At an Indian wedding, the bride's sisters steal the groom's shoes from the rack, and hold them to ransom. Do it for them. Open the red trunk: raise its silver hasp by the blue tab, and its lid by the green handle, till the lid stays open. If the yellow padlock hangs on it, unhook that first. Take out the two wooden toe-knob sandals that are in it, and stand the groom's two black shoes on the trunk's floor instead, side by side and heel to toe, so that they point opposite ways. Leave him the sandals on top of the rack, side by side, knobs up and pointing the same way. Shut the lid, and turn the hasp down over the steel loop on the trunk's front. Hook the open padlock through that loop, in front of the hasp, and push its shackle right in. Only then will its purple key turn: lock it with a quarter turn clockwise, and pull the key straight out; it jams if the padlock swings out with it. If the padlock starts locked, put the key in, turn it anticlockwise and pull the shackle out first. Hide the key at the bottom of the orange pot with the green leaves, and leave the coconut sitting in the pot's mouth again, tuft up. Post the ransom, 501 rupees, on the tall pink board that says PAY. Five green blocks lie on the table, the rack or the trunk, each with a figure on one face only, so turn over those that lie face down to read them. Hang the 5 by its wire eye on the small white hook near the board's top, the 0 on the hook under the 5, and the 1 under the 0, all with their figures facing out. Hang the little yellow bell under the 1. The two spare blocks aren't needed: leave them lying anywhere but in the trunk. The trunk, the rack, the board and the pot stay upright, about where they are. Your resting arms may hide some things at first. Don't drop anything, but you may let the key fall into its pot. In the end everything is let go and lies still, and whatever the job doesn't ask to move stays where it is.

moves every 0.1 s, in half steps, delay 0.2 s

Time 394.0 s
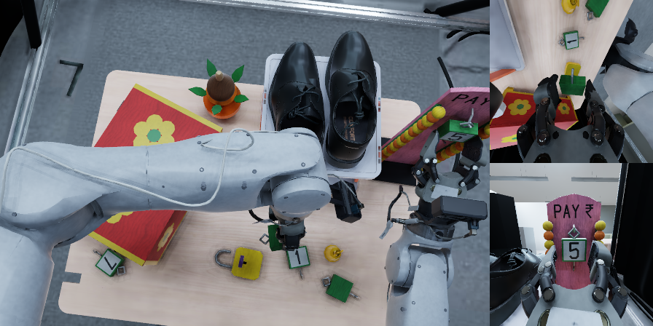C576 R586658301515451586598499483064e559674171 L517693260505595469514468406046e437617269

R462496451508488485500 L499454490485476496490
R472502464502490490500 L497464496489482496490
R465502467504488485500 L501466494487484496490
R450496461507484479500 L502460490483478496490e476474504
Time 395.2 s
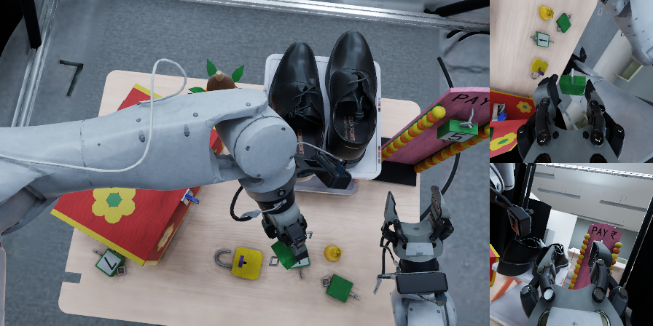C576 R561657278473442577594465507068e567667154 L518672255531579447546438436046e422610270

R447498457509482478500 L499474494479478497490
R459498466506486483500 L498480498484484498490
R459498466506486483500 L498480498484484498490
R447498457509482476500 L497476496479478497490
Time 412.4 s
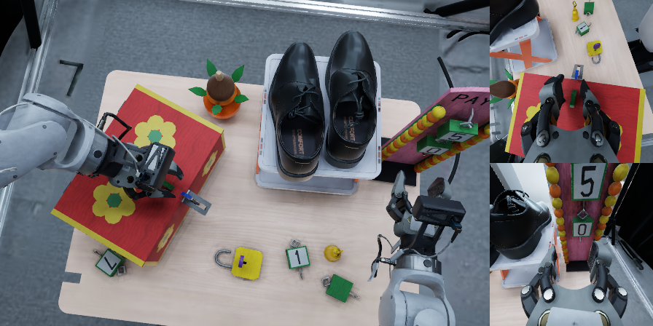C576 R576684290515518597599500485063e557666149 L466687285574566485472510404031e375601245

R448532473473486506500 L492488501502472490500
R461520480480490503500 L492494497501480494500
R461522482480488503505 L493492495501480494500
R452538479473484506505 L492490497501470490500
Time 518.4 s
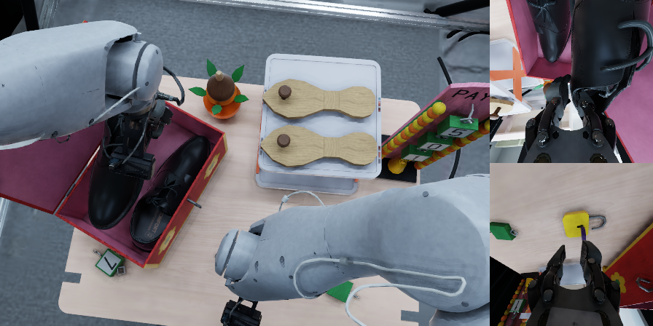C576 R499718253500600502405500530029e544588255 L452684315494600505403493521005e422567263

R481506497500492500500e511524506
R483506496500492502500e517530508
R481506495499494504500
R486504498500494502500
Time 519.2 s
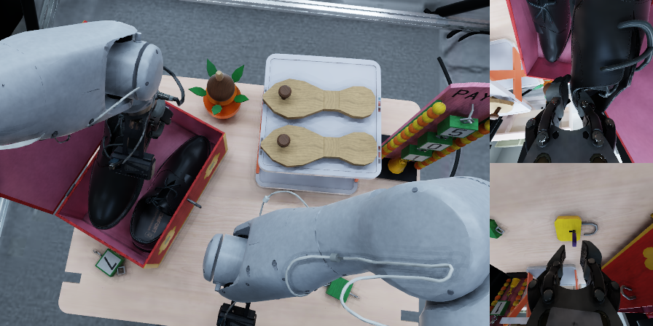C576 R495720252500600502402500520029e544593256 L452684315494600505403493521005e422567263

hold
hold
hold
L496496488504506497495
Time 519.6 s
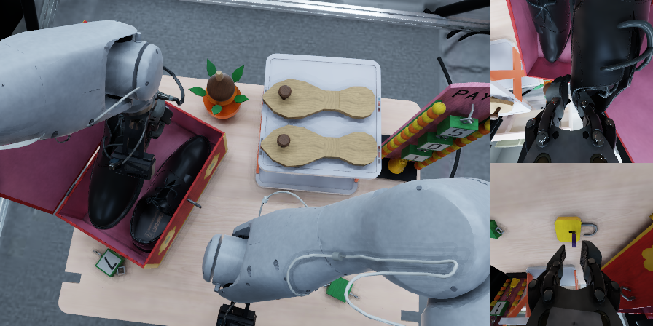C576 R495720252500600502402499520029e545594257 L452684315494600505403493521005e421566262

L492492475509514495495
L490512475511510494495
L489532483511504494495
L491554491504500499495
L491566493
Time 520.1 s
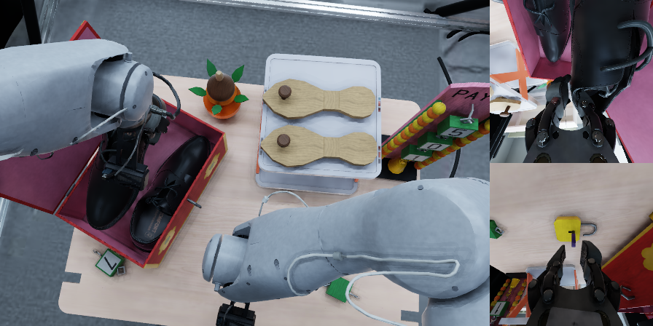C576 R495720252499600502402499521029e545594257 L452685312499599514404495527005e418565261

L496570501492498503495
L496568503488498504495
L497566505486498504495
L499566504486500504495
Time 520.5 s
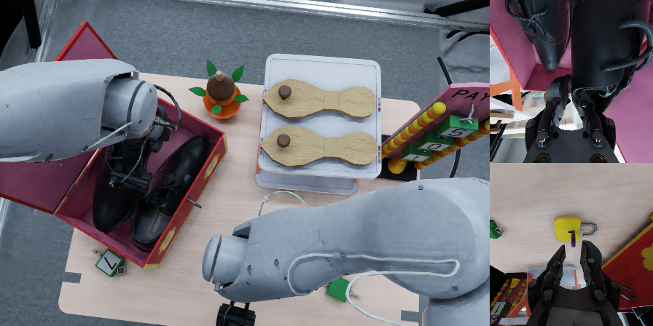C576 R495720252499600502402499521029e545594257 L450698312497599510404494526005e420573265

L499562506488500504495
L497554505488498504495
L496542503490498503495
L498526500
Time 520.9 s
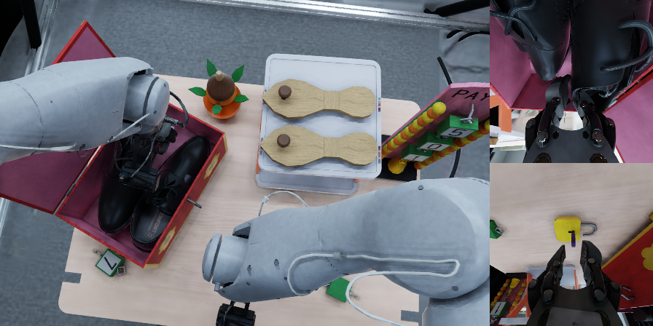C576 R495720252499600502402499521029e545594257 L450709313494600501403494525005e425583269

L500522498496500503495
L498522500494500503495
L498522500e503530504
L498518498e498522502
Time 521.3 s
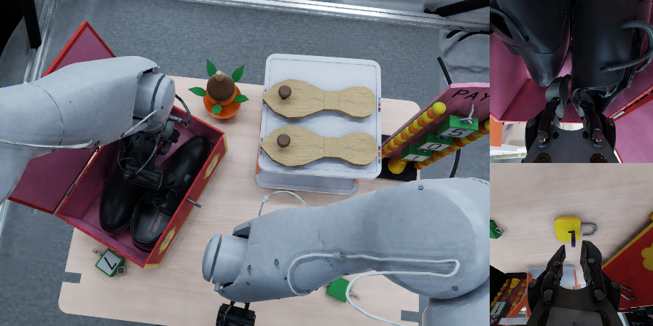C576 R495720252499600502402499521029e545594257 L450714314492600498403493525005e427590271

L498516498496500501495
L498516500
L498516500496500501495
L498516498494500501495
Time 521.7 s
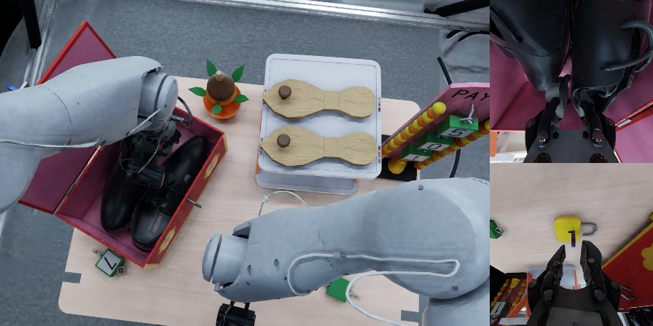C576 R495720252499600502402499521029e545594257 L450717314492600496403494525005e428593271

L498512498
L496510501500500502519
L496508501500500502519
L495508497500500500515
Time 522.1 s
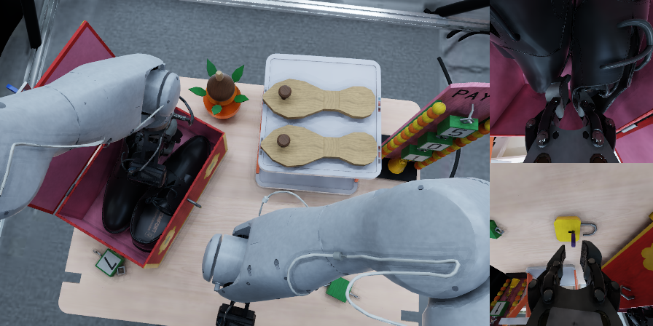C576 R495720252499600502402499521029e545594257 L451718314492599494403494525009e429595271

L497506496
L497504494
L497504494
L497504494
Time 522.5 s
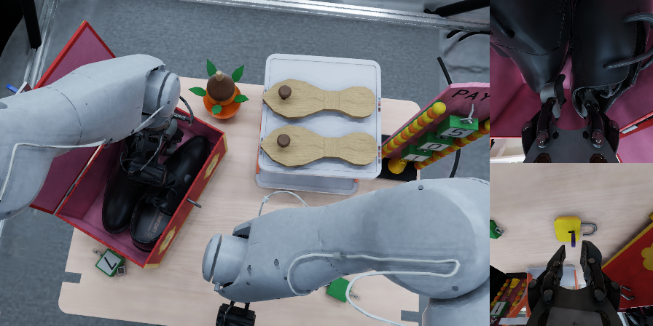C576 R495720252499600502402499521029e545594257 L450718315492599494403493525023e429596271

L497504496
L497504496
L497504496
L497504496
L497502496
L497502496
L497504496
L498504498
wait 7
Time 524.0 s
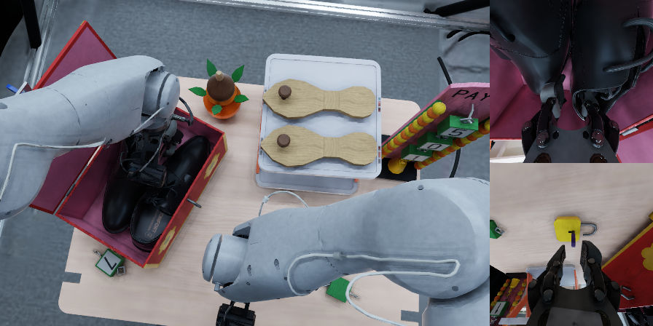C576 R495720252499600502402499521029e545595257 L450719314492599494403494525023e429596271

R500512500500498500500
R498522502
R502526500498496498500
R500524500e507532503
R502516500e511528504
R499512496
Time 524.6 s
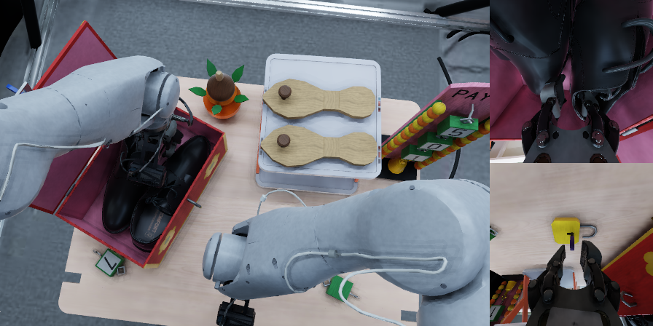C576 R494725253500600502402500518029e544598257 L450719314492599494403494525023e429596271

R500512500
R500516500
R502518500
R502512498
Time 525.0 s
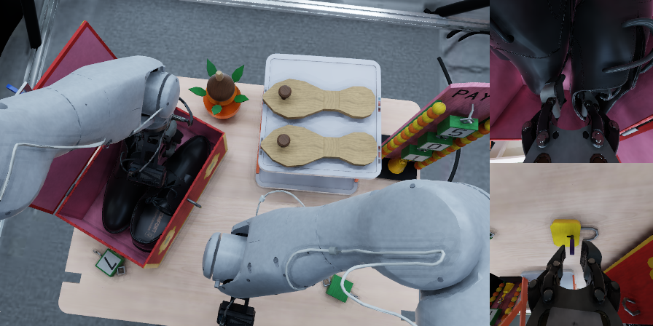C576 R494727253499600501402499519029e545601257 L450719314492599494403494525023e429596271

R502506498500500498471e506512501
R502502498500500500471e508510501
R500502498500500502483
R500500498500500500492
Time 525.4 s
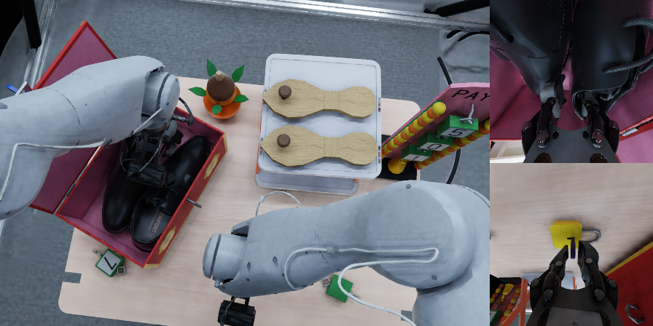C576 R494728253500600501402500519009e545603257 L450719314492599494403494525023e429596271

R499500496500500500492
R500500498500498500492
hold
hold
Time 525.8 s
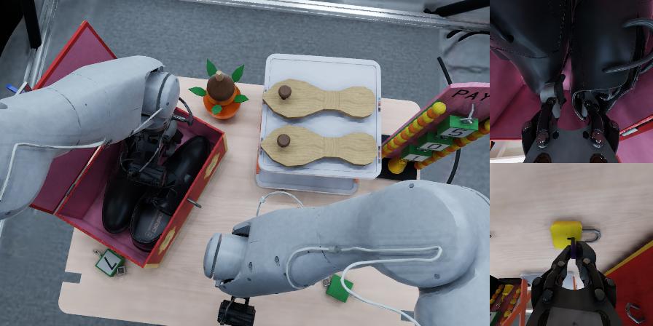C576 R494728253499600502402499519009e546603258 L450719314492599494403494525023e429596271

hold
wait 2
R502470498 L500468500
R504440499502498502492 L500436500
R507450507511492508492 L502418502
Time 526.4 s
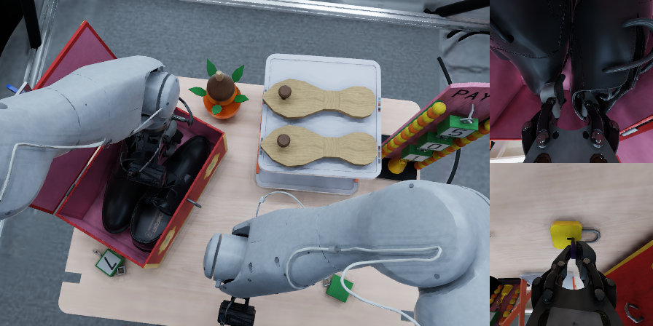C576 R495727252500600501402500518009e547601257 L450717314492599493403494525023e428593271

R514474512516486512492 L504420499
R521490505514486512492 L504426499
R525490508516484514492 L504432499499490496500
R529488508521480517492 L504436499501478494500
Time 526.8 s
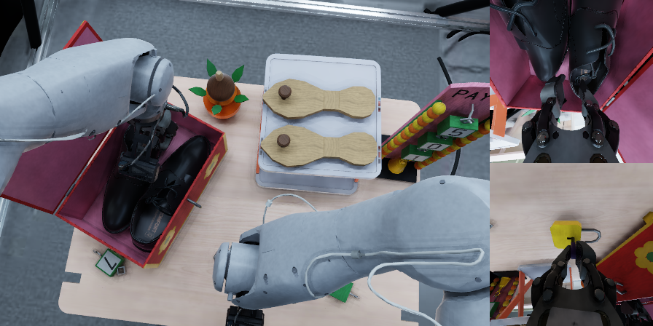C576 R496719253492599510401491509009e552595257 L450702314491599494403493525023e425583269

R531488507523478519492 L502448498501470490500
R533488505521480517492 L502458498500466488500
R533486507521480517492 L500464498500464488500
R533486507523480519492e545492491 L502464498500464486500e447490484
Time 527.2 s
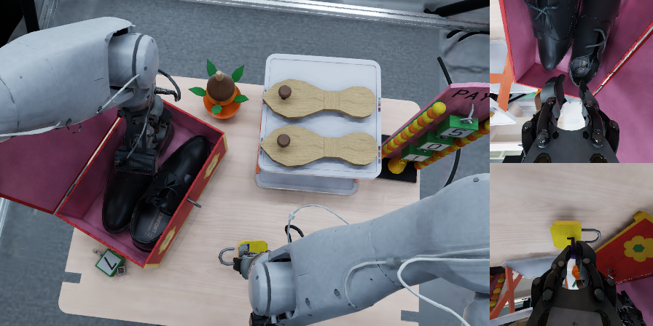C576 R499717255475594522403477490009e559592256 L449692314499600493400499505023e419576266

R533488507523480517492e545498491 L502464498500464486505e445492482
R533488503521482517492 L504462497500464486505
R533486505523482519492 L504462497498464486505
R535488505523480517492 L502462498498464486500
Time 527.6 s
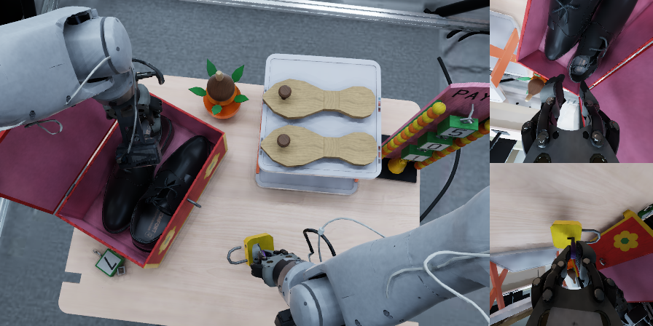C576 R504713256458585532411467469009e567591255 L449685314509599494403508478027e409574263

R535488503521480517492 L502464498500464486500
R533486505523480517492 L504462497500464486500
R536488509523482517492 L502462498498464486500
R533488507523482519492 L502460500498464486500
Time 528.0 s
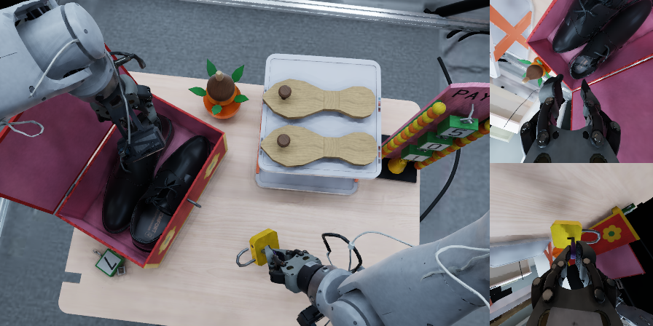C576 R508709256441572537423463449009e572592253 L449678314520598497413516453029e400572259

R523496507514490510492 L502462500498464486505
R515504504 L502460498498464486505e478476473
L500460498498466486500e484472472
L494462501498466488500
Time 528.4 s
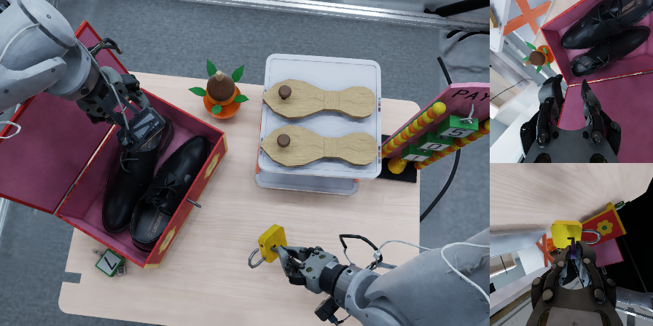C576 R512708257433563538430463439009e575593253 L449669314530595503434524429034e392570253

L494464499496464486500
L496464499496464486500
L496464499496466486500e485476470
L496462499496466484500e489472469
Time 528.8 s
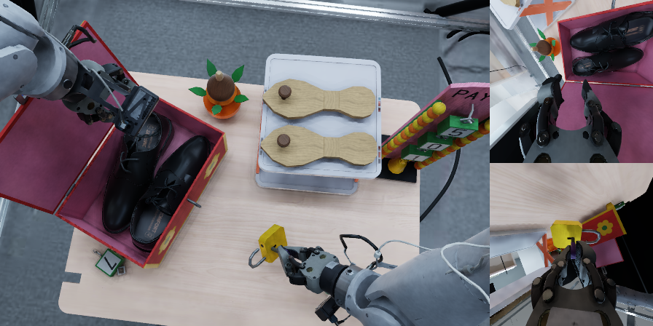C576 R512708257432563538430462439009e575593253 L448663315536593510454527415034e388567248

L488464502496466486505
L488464502494466485505
L488462502493466483505
L488460502491466483500
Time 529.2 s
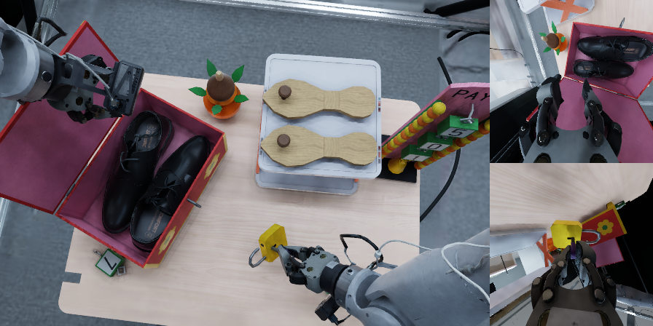C576 R513708257432563538430462439009e575593253 L446656315543589516480527406038e385564242

L484462500489468483500
L480462503489470481500
L474462504487470480500
L470462504487470480500
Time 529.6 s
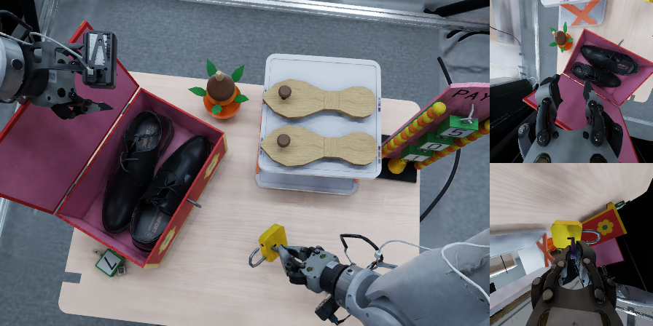C576 R513708257432563538430462439009e575593253 L443649316550584521506521402040e381563236

L467464507487472480505
L465466507485474478505
L461468508482476476505
L458470506482476474500
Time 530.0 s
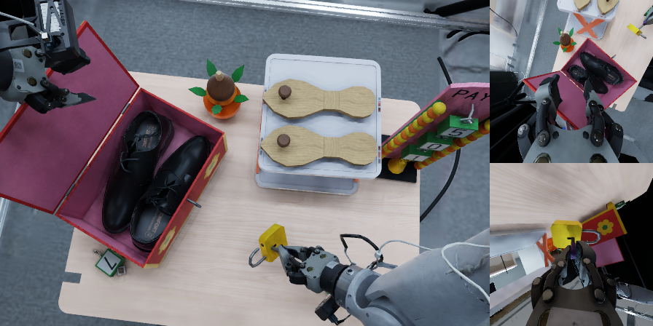C576 R513708257432563538430462439009e575593253 L437642317558579523528507404044e378563231

L456474502482476474500
L455474499482478474500
L455476497482478474500
L457478494482478474500e472526478
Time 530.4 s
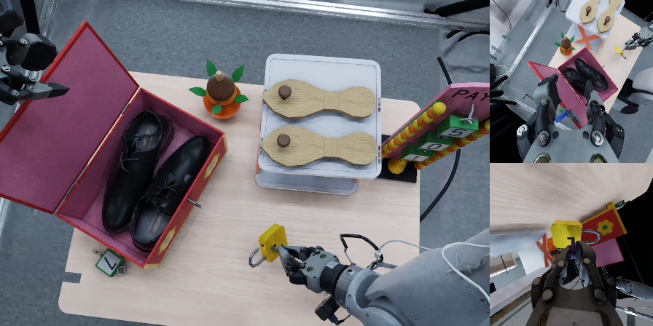C576 R513708257432563538430462439009e575593253 L429636317568570523543487411046e375565228

L458484486482480474505e468536472
L463482483481480470505
L465488483480480473505
L463494483480482473500e469542470
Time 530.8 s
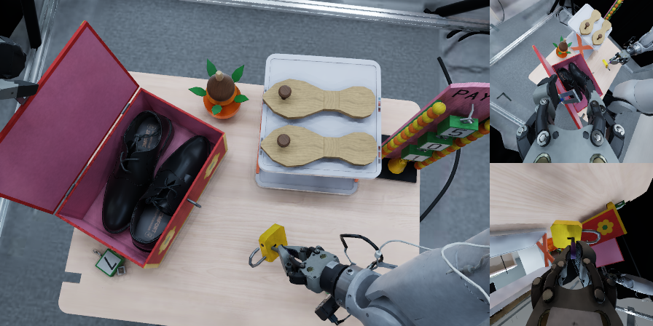C576 R513708257432563538430462439009e575593253 L421633314577559524551466421050e370570224

L465500483482482472500e469550470
L466502487481480470500
L468510489480482471500
L468518491480482473500e476560477
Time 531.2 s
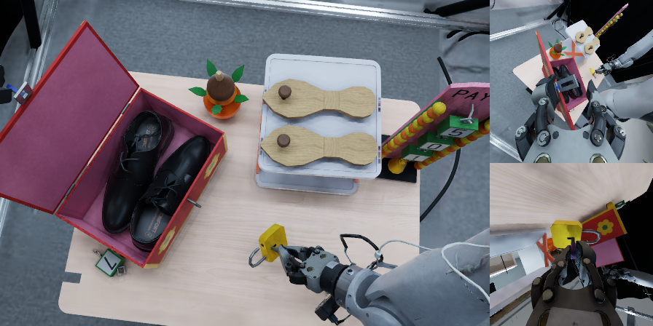C576 R513708257432563538430462439009e575593253 L414632310584547527552444435052e365578219

L473526492480482473500e474576474
L479520497483482468500
L482522501481484470500
L484530500480484471500e487580482
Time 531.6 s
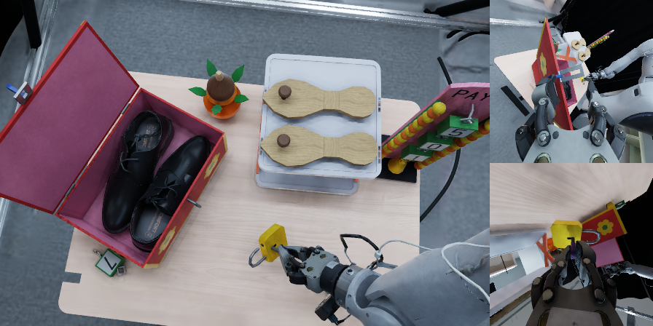C576 R513708257432563538430462439009e575593253 L408637309588534532546426451052e361589214

L488530504480484471500e490612471
L493524507481484468500
L494518513485484468500
L494524511483484470500
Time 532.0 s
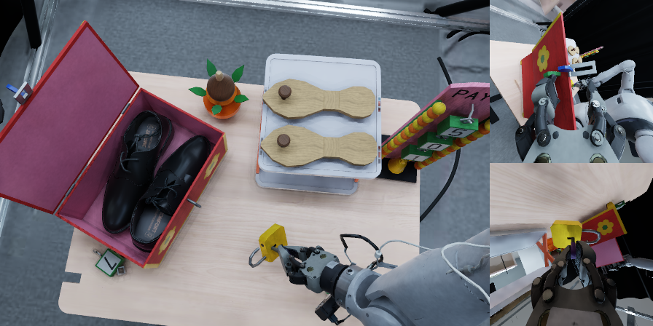C576 R513708257432563538430462439009e575593253 L406644309590522538534411470052e360604211

L495528509481484470500
L493528507480484471500
L493532507480482471500
L495534507481482470500
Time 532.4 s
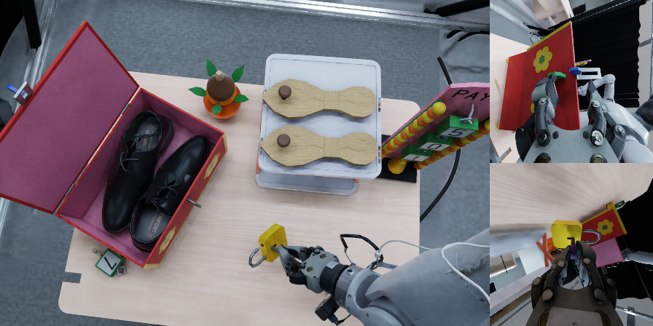C576 R513708257432563538430462439009e575593253 L404649311588507547514402488052e361616208

L499534504482486472500e512550486
L499528504484488476500e512546486
L497518507489490481500
L497508507494494489500
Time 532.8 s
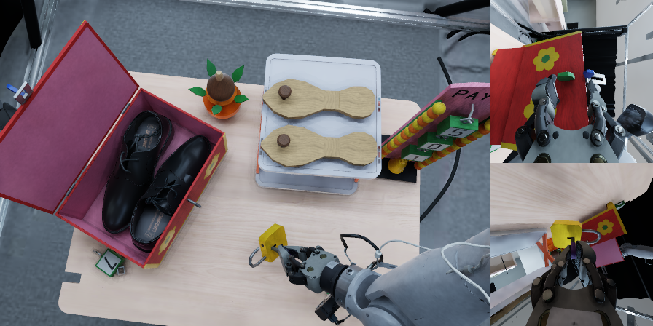C576 R513708257432563538430462439009e575593253 L404655312584499554499400500052e363623207

L499506504495494491500
L501506504495494491500
L504510501494494489500
L503510504494494489500
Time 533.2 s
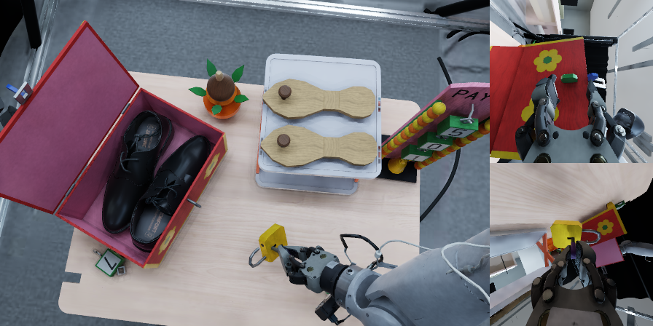C576 R513708257432563538430462439009e575593253 L403658313581496558491401505052e364626205

L503512504492494489500
L503508504495496491500
hold
hold
